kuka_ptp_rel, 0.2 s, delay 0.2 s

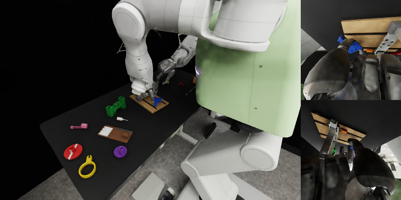R joints 106 -32 -57 87 -114 -42 -1, 424 -79 116, 21 28 -94, -50 -79 -35, 27, tips -45 -78 197, -43 -112 197, -24 -79 96, -4 -83 91, 16 -88 80. L joints 107 -12 -68 84 -94 -33 0, 390 45 63, 4 -7 -100, 54 -84 8, 36, tips -45 73 198, -46 118 198, -25 76 99, -5 79 94, 14 82 85. Camera -67 610 564, 53 -62 -57, -76 -65 0

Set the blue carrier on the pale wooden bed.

R: GRIP(29.6)
L: PTP_REL {A1 -0.68, A2 1.15, A3 1.84, A4 1.52, A5 6.91, A6 4.11, A7 -8.00}
L: GRIP(0.0)
